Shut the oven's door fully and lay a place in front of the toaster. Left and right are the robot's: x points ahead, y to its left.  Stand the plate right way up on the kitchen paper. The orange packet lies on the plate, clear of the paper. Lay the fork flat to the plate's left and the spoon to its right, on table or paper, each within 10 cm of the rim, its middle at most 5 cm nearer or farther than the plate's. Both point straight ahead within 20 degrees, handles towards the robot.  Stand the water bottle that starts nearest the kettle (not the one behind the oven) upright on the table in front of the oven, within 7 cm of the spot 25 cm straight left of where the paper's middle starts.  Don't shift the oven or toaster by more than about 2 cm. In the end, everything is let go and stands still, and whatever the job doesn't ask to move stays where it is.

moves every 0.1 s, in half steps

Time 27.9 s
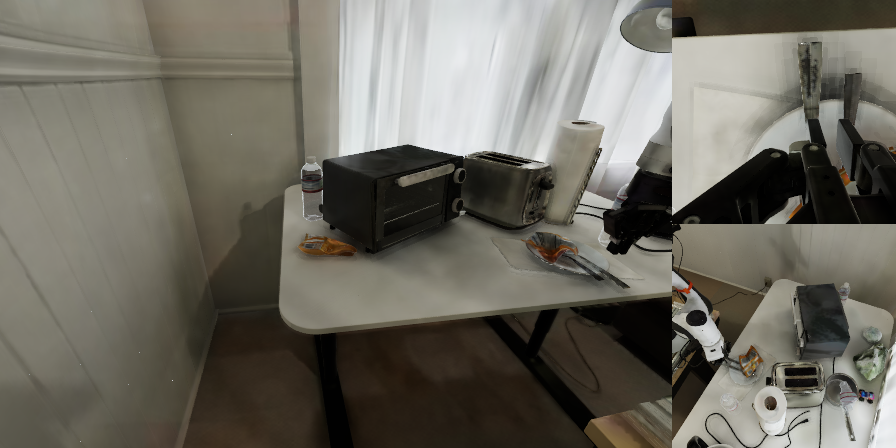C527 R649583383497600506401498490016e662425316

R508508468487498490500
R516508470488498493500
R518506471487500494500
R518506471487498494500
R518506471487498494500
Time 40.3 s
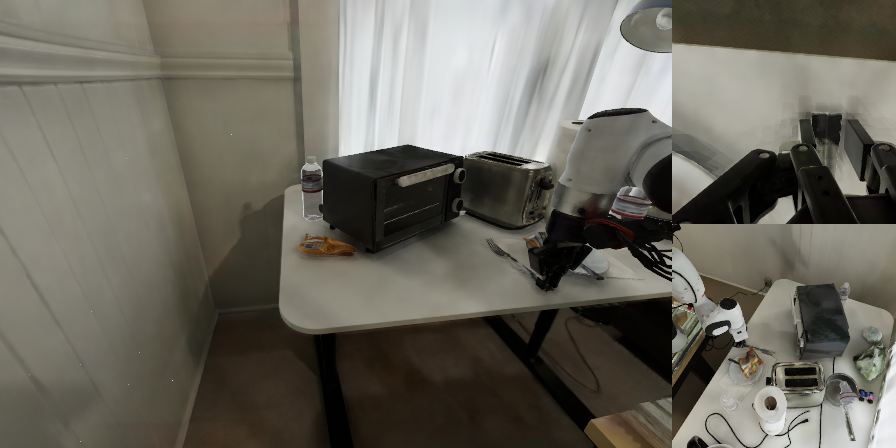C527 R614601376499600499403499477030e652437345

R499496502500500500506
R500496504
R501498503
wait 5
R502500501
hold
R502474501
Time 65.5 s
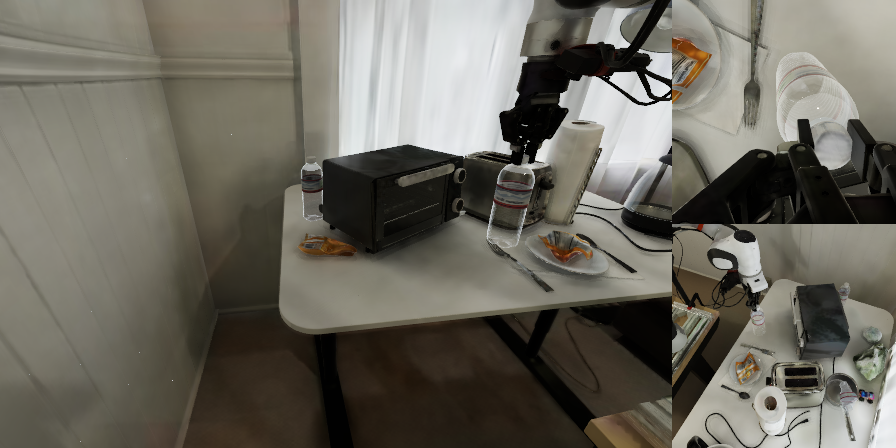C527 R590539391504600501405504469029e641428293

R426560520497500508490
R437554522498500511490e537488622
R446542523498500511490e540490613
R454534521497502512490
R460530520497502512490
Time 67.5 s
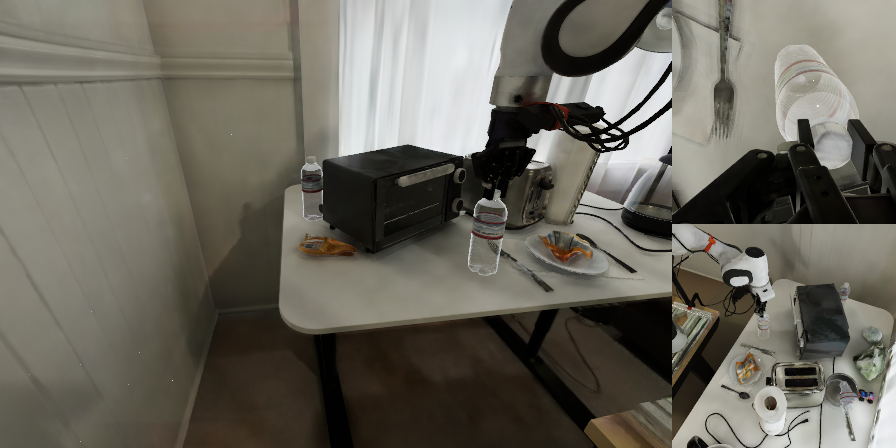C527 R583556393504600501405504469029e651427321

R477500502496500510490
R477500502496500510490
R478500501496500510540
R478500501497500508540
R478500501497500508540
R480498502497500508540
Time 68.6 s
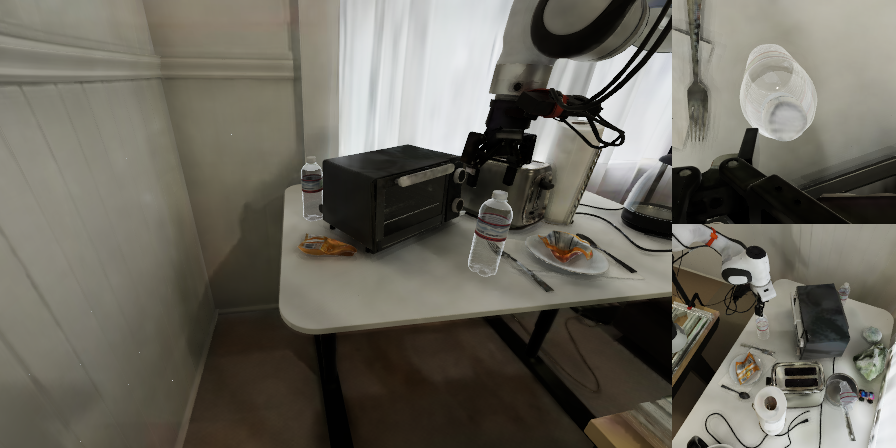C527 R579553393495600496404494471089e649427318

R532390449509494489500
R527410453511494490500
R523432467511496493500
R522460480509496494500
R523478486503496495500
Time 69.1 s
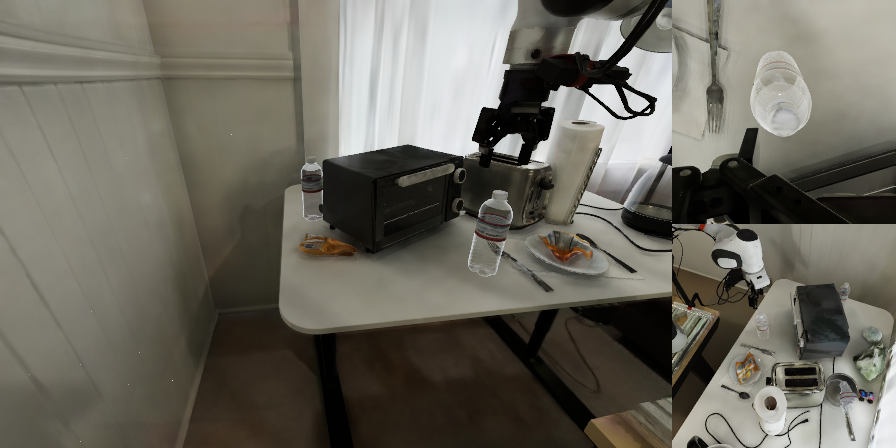C527 R581541388499600501405499470089e642427296

R518486490
R514486490
R508486491
R503488492
R500492493
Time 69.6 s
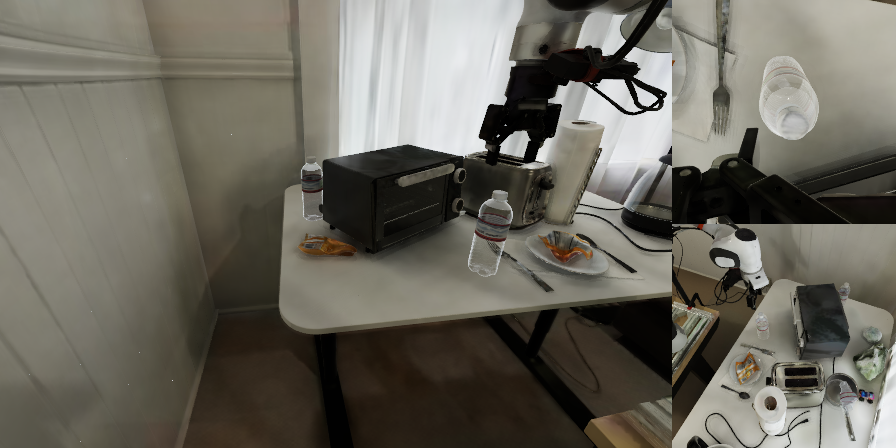C527 R583539387500600499405499469089e641428293

R499496494
hold
hold
R501504503
R501504503
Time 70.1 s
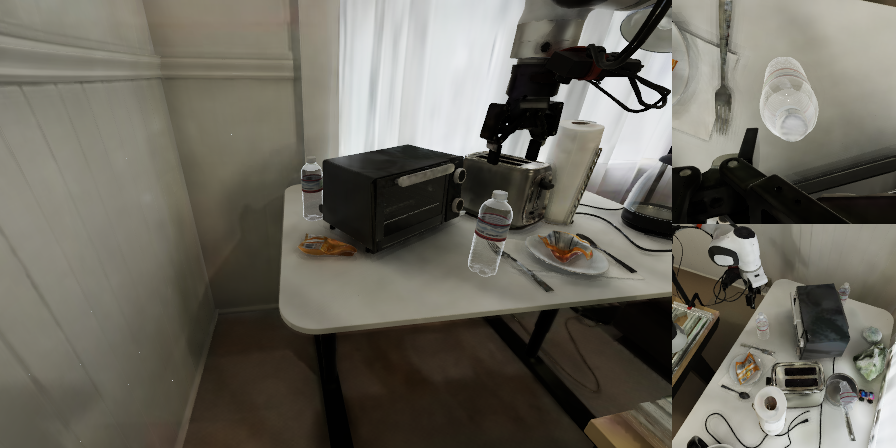C527 R583539386500600500405501469089e641428291

R498502503
R498502503
R498502503
R498502503
R498502503
R496502502
R496502502
R496500502
R496500502
R496498502
R496498502
R496498502
R496498502
R496498502
hold
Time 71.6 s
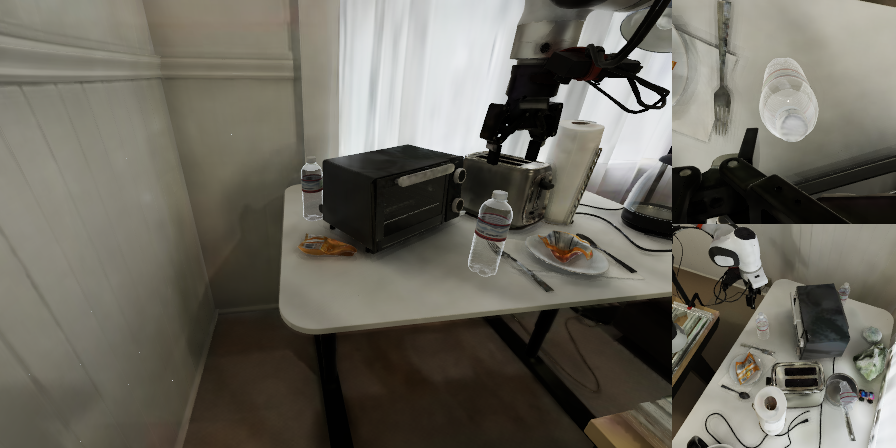C527 R583539386500600500405500469089e641428292

hold
hold
hold
hold
hold
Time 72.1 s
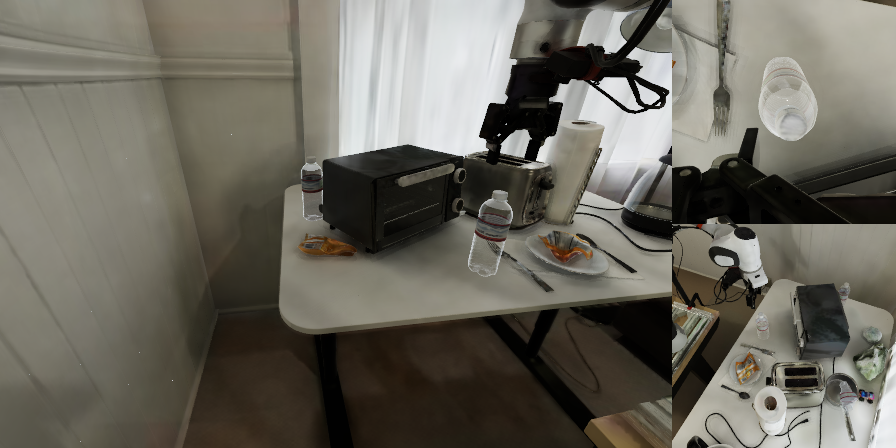C527 R582539386500600500405500469089e641428292

hold
hold
hold
hold
hold
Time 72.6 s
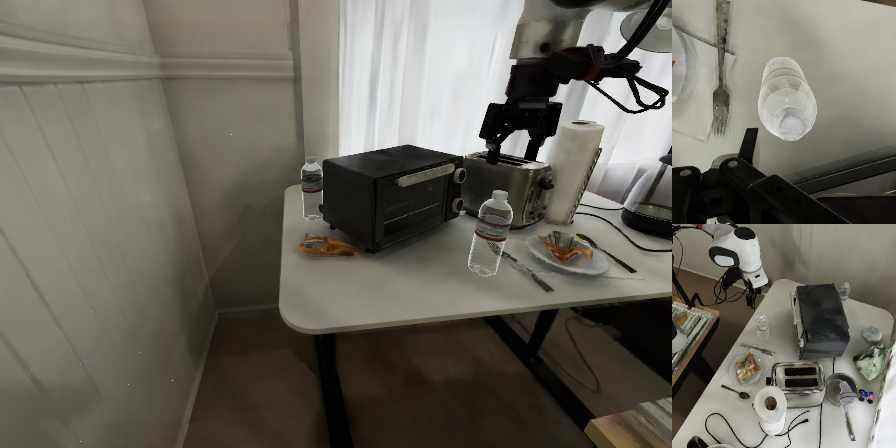C527 R582539386500600500405500469089e641428292

done
